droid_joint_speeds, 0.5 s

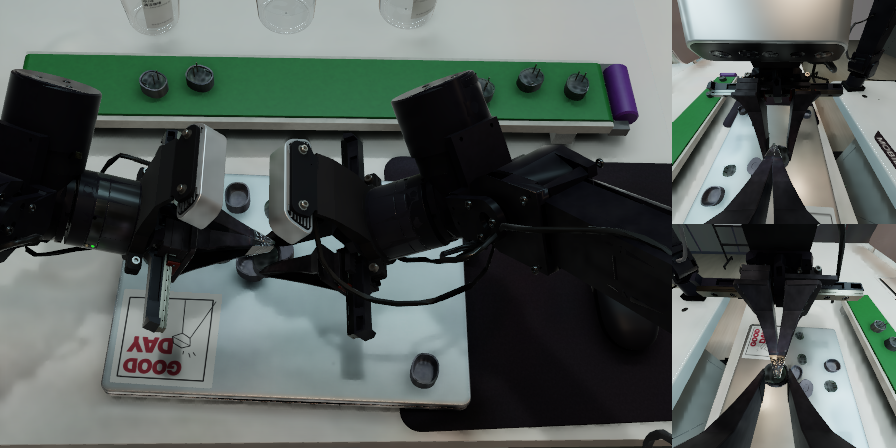R joints 28 100 65 -17 -46 -46, 305 9 116, 0 84 -54, 100 0 1, 27. L joints -22 97 58 -8 60 45, 307 24 132, -1 -93 -37, -100 1 1, 1. Camera -2 -4 724, 48 -5 -87, -2 -100 5

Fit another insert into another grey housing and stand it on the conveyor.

[0.00, 0.00, 0.00, 0.00, 0.00, 0.00, 1.00, -0.07, 0.00, 0.13, -0.23, -0.18, 0.05, 1.00]
